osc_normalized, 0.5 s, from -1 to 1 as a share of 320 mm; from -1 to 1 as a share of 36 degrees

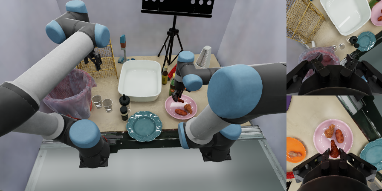R 283 -157 89, 0 0 -100, -75 66 0, 34. L 335 304 305, -1 0 -100, -66 -75 0, 85. Camera -386 72 867, 67 -3 -75, -5 -100 -1

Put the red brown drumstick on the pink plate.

[0.000, -0.002, -0.057, 0.000, 0.000, 0.000, 1.00, 0.000, 0.000, 0.000, 0.000, 0.000, 0.000, -1.00]
